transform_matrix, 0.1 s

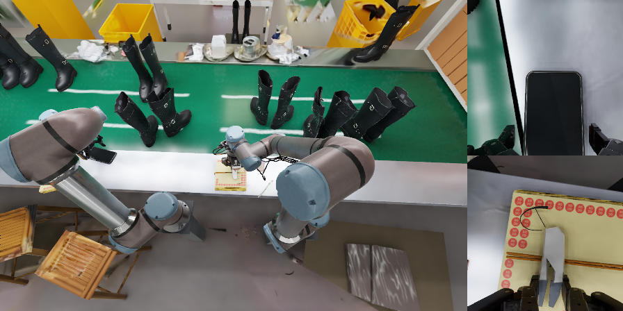R 275 23 40, 0 0 -100, -12 99 0, 30. L 334 804 25, -3 -16 -99, -98 21 0, 87. Camera -190 13 1007, 48 2 -88, 4 -100 1
right matrix: -0.992 -0.125 -0.003 0.275 -0.125 0.992 -0.002 0.023 0.003 -0.001 -1.000 0.040; gripper: 0.030
left matrix: -0.212 -0.977 -0.030 0.334 -0.964 0.214 -0.156 0.804 0.159 -0.005 -0.987 0.025; gripper: 0.087

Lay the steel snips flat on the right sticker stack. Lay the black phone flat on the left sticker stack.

right matrix: -0.992 -0.125 -0.002 0.275 -0.125 0.992 0.000 0.023 0.002 0.000 -1.000 0.040; gripper: 0.000
left matrix: -0.217 -0.976 -0.034 0.331 -0.963 0.219 -0.160 0.806 0.163 -0.002 -0.987 0.000; gripper: 0.088
